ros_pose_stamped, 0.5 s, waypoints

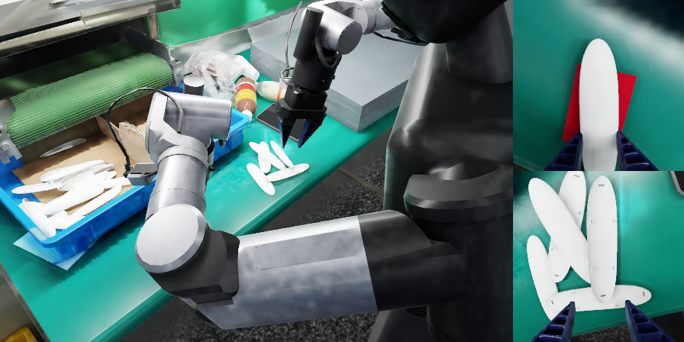R 316 -225 70, 21 12 -97, -70 -67 -24, 43. L 437 81 27, 21 3 -98, 15 -99 0, 29. Camera 88 496 625, 31 -69 -65, -91 -41 0
right_pose: {position: {x: 0.3158, y: -0.2249, z: 0.0705}, orientation: {x: -0.911, y: 0.393, z: -0.076, w: 0.098}}
right_gripper: {position: 0.0430}
left_pose: {position: {x: 0.4366, y: 0.0813, z: 0.0268}, orientation: {x: -0.992, y: -0.074, z: -0.105, w: 0.010}}
left_gripper: {position: 0.0293}

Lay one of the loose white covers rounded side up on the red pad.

right_pose: {position: {x: 0.3213, y: -0.2277, z: 0.0434}, orientation: {x: -0.903, y: 0.392, z: -0.090, w: 0.153}}
right_gripper: {position: 0.0440}
left_pose: {position: {x: 0.4414, y: 0.0838, z: 0.0218}, orientation: {x: -0.992, y: -0.074, z: -0.106, w: 0.012}}
left_gripper: {position: 0.0185}
